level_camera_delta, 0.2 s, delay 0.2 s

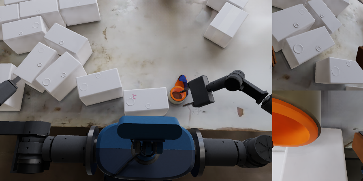R 263 1020 313, -61 78 -10, 16 1 -99, 68. L -447 687 266, 6 63 77, 87 -41 27, 68. Camera 1100, 1 94 33, 100 -1 0

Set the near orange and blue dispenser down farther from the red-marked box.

R486520497500500500500 L500500500500500500500
